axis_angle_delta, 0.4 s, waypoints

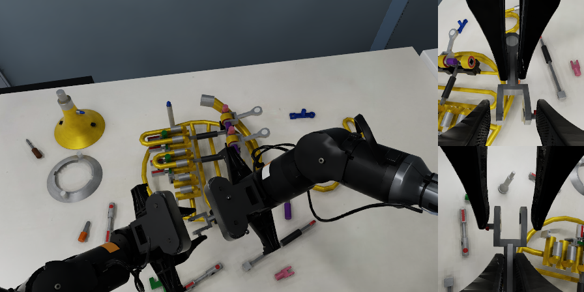R 218 -4 196, 10 56 -82, 93 24 28, 10. L 208 43 190, 35 -73 -58, -93 -23 -28, 39. Camera -5 37 736, 54 -9 -83, -17 -99 0

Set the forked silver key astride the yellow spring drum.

right rotation: -0.13 -0.48 -0.87 0.1; gripper: 0.0
left position: -0.8 1.7 1.1; rotation: 0.24 0.88 0.40 0.4; gripper: 4.0
